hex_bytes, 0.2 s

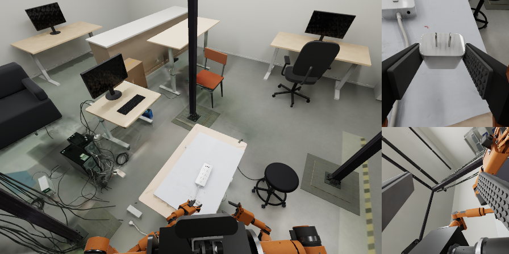R 218 1214 423, -87 -40 29, -49 71 -50, 70. L 42 1352 495, 52 69 50, 77 -12 -63, 47. Camera 1457, 0 73 68, 100 1 0

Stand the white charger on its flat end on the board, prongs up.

8008008008008008000036E280D8D388B7C18E3F68
